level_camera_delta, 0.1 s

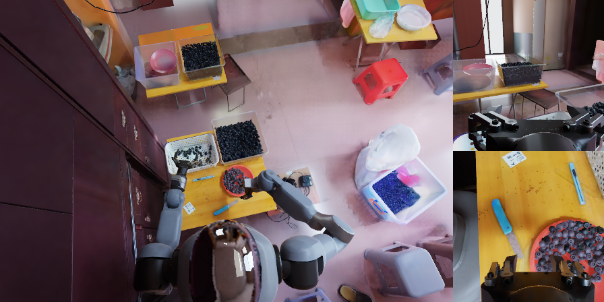R 71 1346 245, -39 92 -3, -7 0 100, 53. L -222 1231 468, 14 23 96, 99 0 -14, 103. Camera 1459, 0 94 35, 100 1 0

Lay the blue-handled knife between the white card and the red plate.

R476512482501482493493
